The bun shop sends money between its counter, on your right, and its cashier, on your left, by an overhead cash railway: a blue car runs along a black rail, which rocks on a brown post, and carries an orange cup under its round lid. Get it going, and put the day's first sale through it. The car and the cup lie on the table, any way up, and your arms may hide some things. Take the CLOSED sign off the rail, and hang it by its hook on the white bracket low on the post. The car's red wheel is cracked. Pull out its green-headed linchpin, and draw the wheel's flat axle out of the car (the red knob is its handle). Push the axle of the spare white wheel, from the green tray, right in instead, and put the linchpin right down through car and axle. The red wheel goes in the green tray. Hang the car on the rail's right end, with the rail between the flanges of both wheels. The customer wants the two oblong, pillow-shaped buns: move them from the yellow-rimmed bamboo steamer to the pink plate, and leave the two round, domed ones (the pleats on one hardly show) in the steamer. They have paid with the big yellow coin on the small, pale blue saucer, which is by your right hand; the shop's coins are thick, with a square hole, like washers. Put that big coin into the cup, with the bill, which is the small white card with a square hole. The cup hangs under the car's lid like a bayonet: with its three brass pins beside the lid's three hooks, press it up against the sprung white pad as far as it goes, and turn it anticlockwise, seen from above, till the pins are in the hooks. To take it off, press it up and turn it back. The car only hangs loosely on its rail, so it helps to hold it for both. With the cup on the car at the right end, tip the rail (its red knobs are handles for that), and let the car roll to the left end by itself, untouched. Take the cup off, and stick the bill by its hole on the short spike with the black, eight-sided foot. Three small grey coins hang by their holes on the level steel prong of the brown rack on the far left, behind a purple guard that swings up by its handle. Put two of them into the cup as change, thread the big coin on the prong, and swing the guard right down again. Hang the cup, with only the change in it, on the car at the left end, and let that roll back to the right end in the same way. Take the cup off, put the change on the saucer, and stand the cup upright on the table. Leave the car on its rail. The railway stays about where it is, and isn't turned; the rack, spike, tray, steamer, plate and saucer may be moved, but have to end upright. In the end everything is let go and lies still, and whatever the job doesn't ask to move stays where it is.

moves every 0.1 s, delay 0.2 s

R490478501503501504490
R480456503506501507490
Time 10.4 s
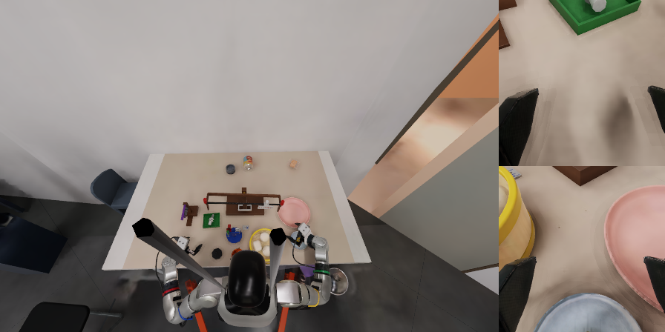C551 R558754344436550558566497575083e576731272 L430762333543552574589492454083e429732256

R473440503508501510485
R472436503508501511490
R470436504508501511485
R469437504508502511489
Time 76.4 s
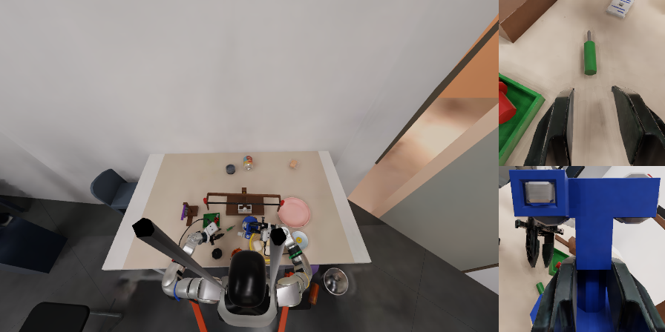C551 R497726338401500514510432573020e563736292 L466761344569558544554499416029e424723280

L512508510
L513511511501499499500
L508511508
L507510506
L505508505
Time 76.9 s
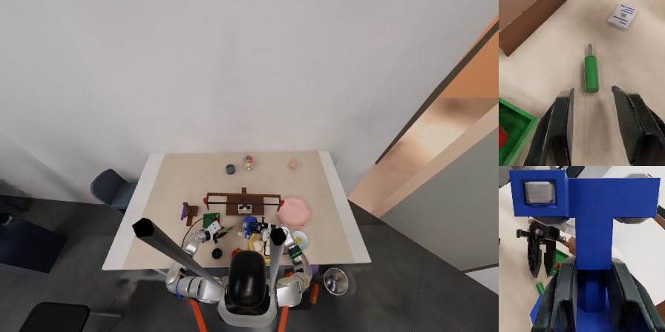C551 R497726338401500514510432573020e563736292 L471763347571555544554499416029e426726283

L505507504
L505506504
L505506504
L505506504
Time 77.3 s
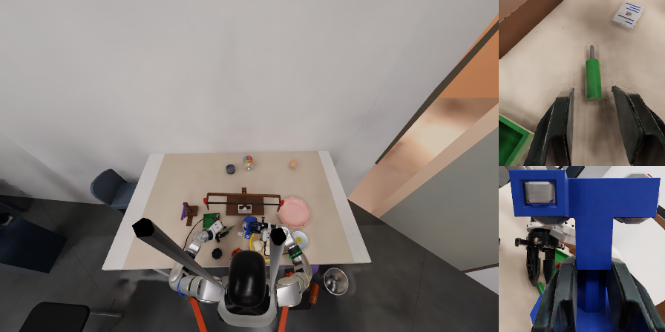C551 R497726338401500514510432573020e563736292 L473765349570555545554499416029e427728284

L503505503
L502502502501500501471
L500501501501500501471
L501500501501501501484
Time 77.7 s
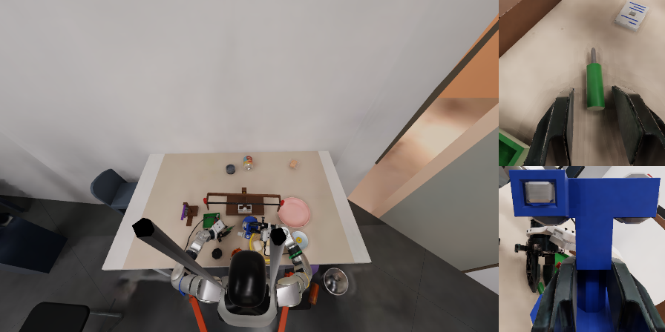C551 R497726338401500514510432573020e563736292 L474767350570556545555499416016e428729286

L501500500501501501490
L501500500501501500490
L501500500500500500490
hold
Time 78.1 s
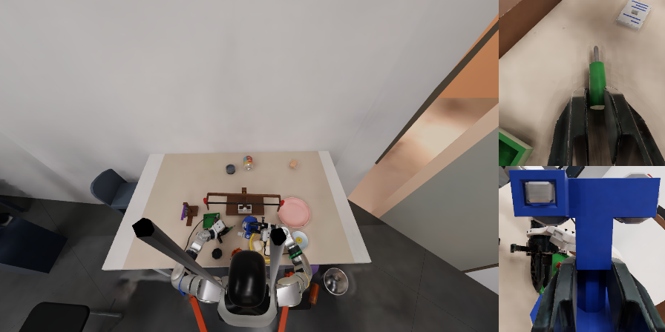C551 R497726338401500514510432573020e563736292 L474767350570556545554500416011e429729286

hold
hold
hold
R504501504502506497490 L501485500501501501490
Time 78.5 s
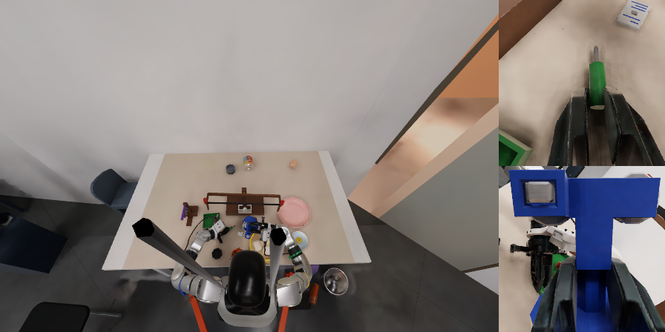C551 R497726338401500514510432573020e563736292 L474767350570556545554500416011e428729286

R507503509505512494490 L503470500503502501490
R506503508505511494490 L504470500503501500490
R507503510506512493490 L506475501508504502490
R509503512507514492490 L508480501513506505490
R512505514508517491490 L509480502518509508490
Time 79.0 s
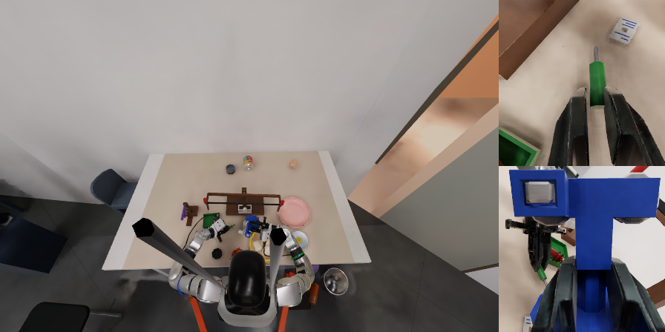C551 R500727341404506527515428568020e566736289 L475760349570556545552503415011e426726286

R512504514508518491490 L511479502520509508490
R513504515508518491490 L511481501520510508490
R513504515508518490490 L512481501520510508490
R513504516509519490490 L511482500519510509490
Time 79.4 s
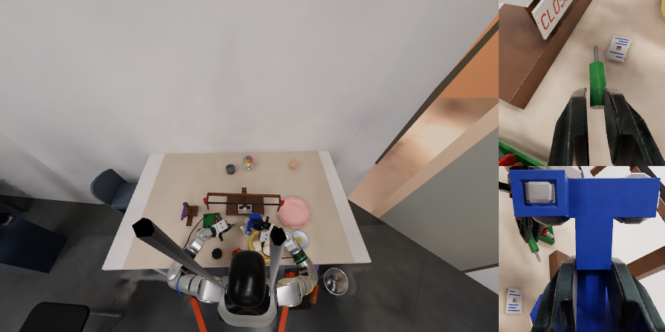C551 R504728346412513547519420557020e568735287 L479753350570552549541526413011e426724286

R514504515509519490490 L511481501519510509490
R514504515509519490490 L511481501519510509490
R514506515508519489490 L512481501519509509490
R514506515508519489490 L512481500520509509490
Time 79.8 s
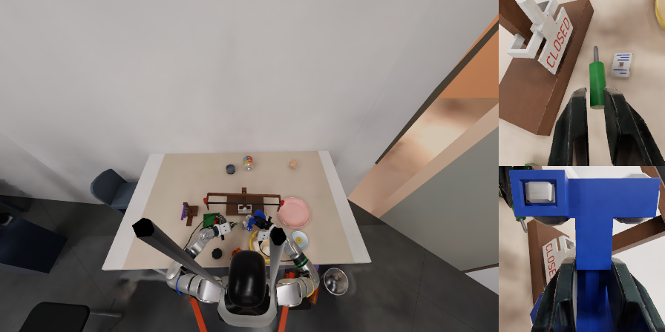C551 R508729351426516566521413545020e569736285 L483747350571548551527548417011e425723286

R514506515508519490490 L512481500520510509490
R514505514509519490490 L511482500519510509490
R515505515509519490490 L511482500519510509490
R514503513509518490490 L510483500518509508490
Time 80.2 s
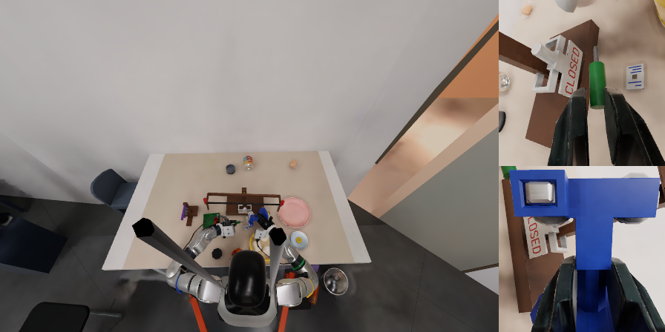C551 R513731356444518581519407533020e567737285 L487741350573544553512568428011e425721288

R512501512508515491490 L509485500516508507490
R510500509507512492490 L507488500513506506490
R507500506505508495490 L504492500508504504490
R504500503503505497490 L503493500507503503490
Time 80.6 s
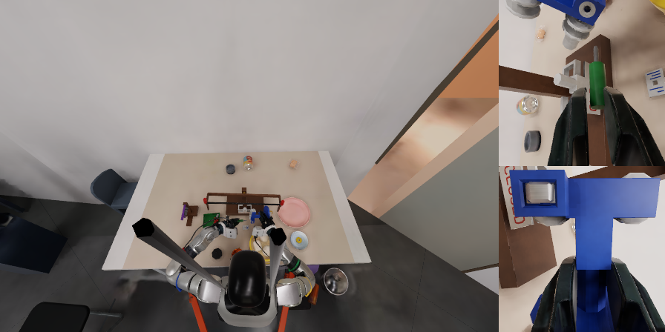C551 R517732360461515591514404522020e565739286 L491736350575540553499581441011e425720289

R502499501502502498490 L503493501507503503490
L504492501508504503490
L505491501508504504490
L504492501508503503490
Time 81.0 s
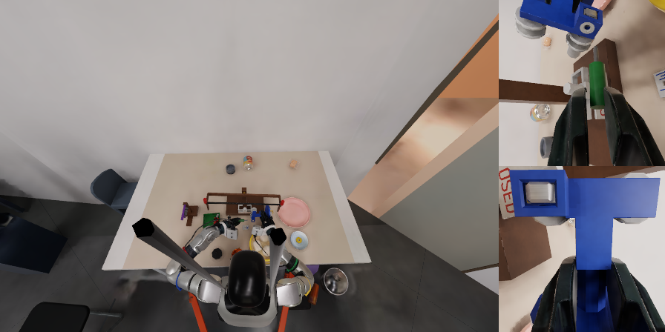C551 R518733361465515592513403521020e564739286 L492734349575538553494585448011e425720290

L502495501505502502490
L501497501
L500498501
L498499502
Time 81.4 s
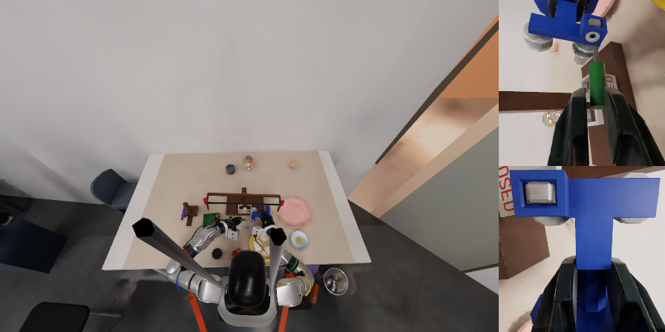C551 R518732361465514593512403519020e564739286 L494732349576537553490588454011e426719291

L499499502
L499499502
L499499501
L499499501
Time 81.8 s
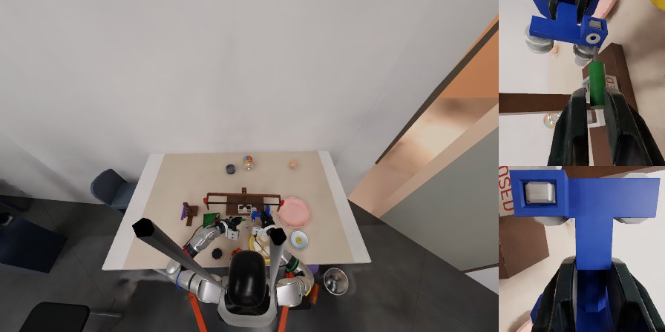C551 R518732361465514593512403519020e564739286 L493732349576537553490588454011e426719291

hold
hold
hold
hold
hold
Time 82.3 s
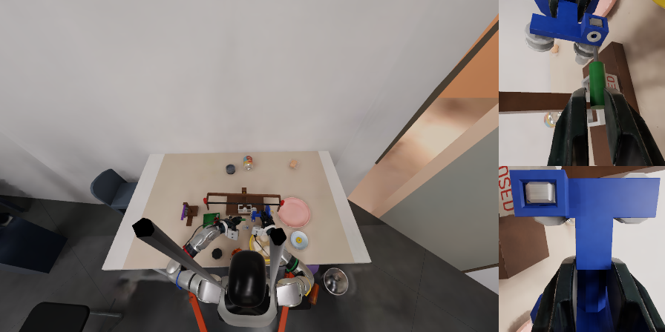C551 R518732361465514593512403519020e564739286 L493732350576536553490588454011e426719291

hold
L503500500500498500490
L506501501500497501490
L508502501500496501490
L508503500500497501490
L505503500
L503501499
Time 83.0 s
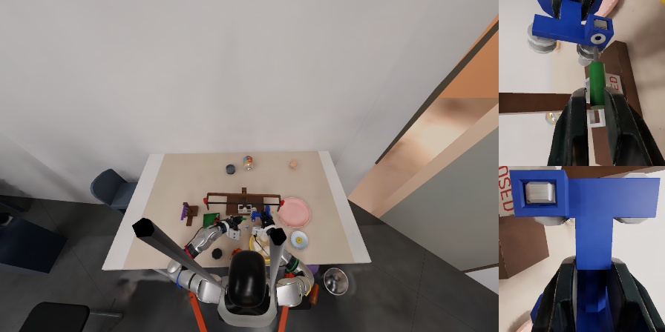C551 R518732361465514593512403519020e564739286 L495732350574537557491588454011e426720292

L502500499
L503500499
L502500499
L502501499
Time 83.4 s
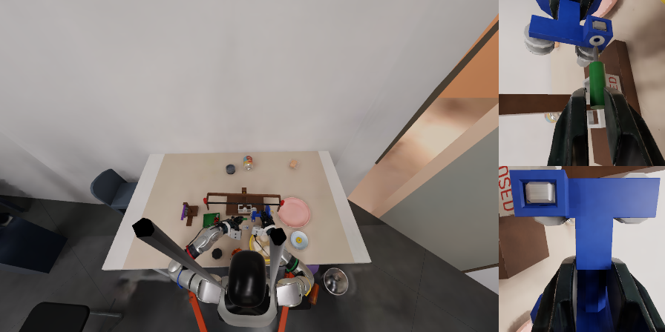C551 R518732361465514593512403519020e564739286 L495732350573537557491588454011e427721292

L501501499
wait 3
L502500500
L504500500
L505501500
L504501500
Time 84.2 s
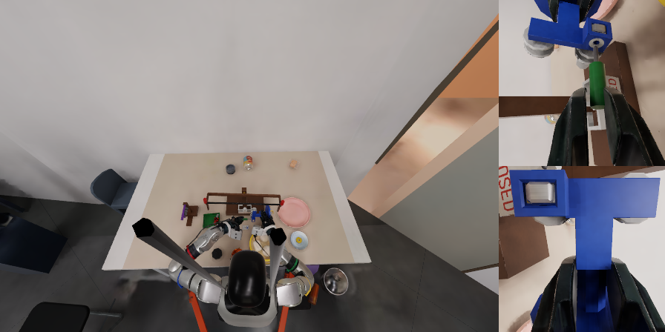C551 R518732361465514593512403519020e564739286 L496732350574537557491588454011e427721293

L504501500
L505501500
L506501500
L507501501
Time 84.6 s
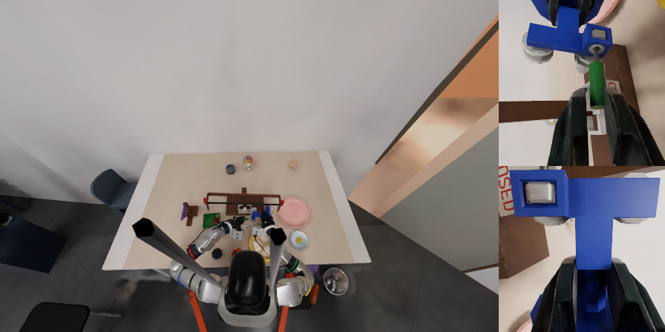C551 R518732361465514593512403519020e564739286 L498733350573537557491588454011e428722294

L508501501
L509501500
L505500500
L504500500
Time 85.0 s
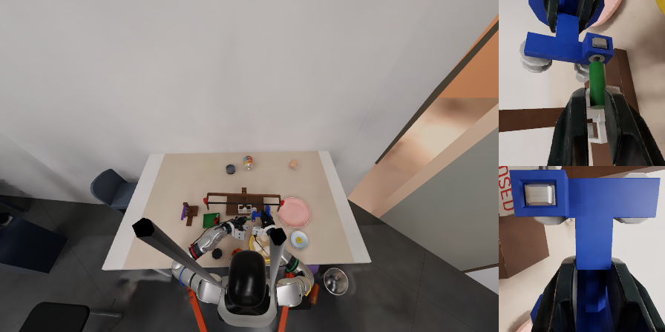C551 R518732361465514593512403519020e564739286 L500733350573537557491588454011e429723295

L504500500
L503500500
L502500500
hold
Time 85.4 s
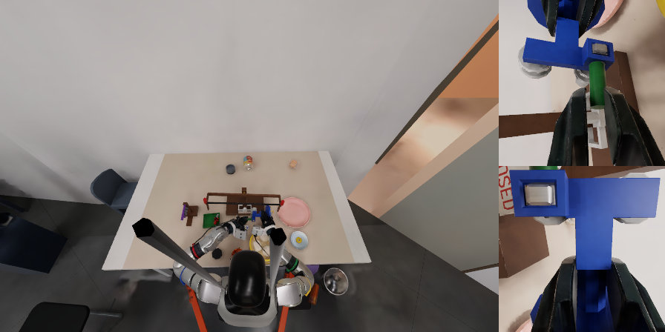C551 R518732361466514593512403519020e564739286 L501734351573537557491588454011e430723296

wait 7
L501500499500500499515
L501500499500500499515
L501499500501500499512
R503501501 L498501501
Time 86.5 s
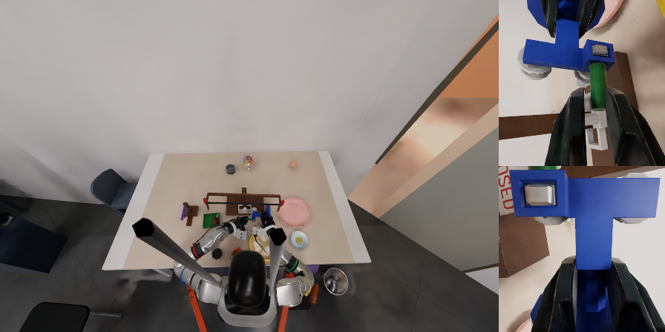C551 R517732360464514592512403519020e564739286 L502733350574536557492588454023e431723296

R503501501 L498501501
R503500501 L498502501
R502500501 L498501501
L495500498
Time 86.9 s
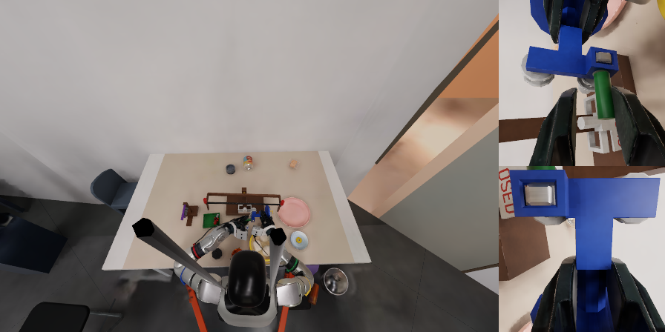C551 R517732361465514593512403520020e564739286 L502733350574536557492589455025e430724296

L493498496
L493495494
L496493494
L496494494
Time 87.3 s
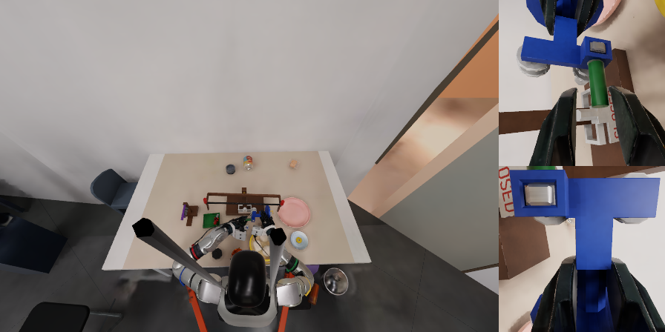C551 R517732361465514593512403520020e564739286 L500733350573537558491589455025e429723295

L496494494
L496495494
L498496496
L500497498
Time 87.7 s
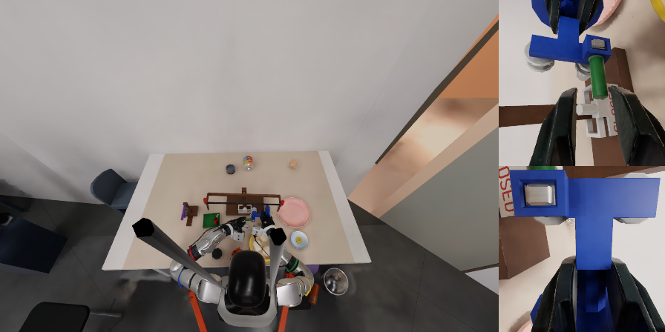C551 R518732361465514593512403520020e564739286 L498732348573537558491589455025e428722293

L501498499
hold
hold
hold
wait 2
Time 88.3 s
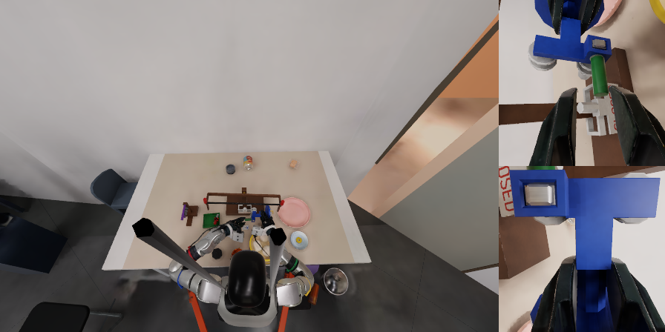C551 R518733361465514593512403520020e564739286 L498732348573536558492589455025e427721292

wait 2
R508491491501498508490 L494497496
R515482483503496515490 L489494491
R508479482501490518490 L492494492
R497479488500486516490 L498495496
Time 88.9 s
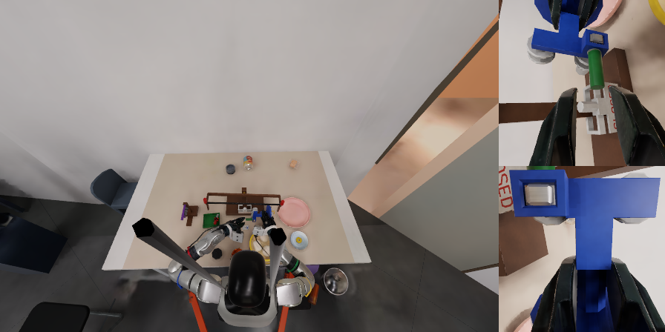C551 R521731359465511593518403519020e565739284 L496731346573537558491588454025e426720291

R495481491500490518490 L501498500
R499487491499497520490
R501488491499501523490
R500487491500502523490
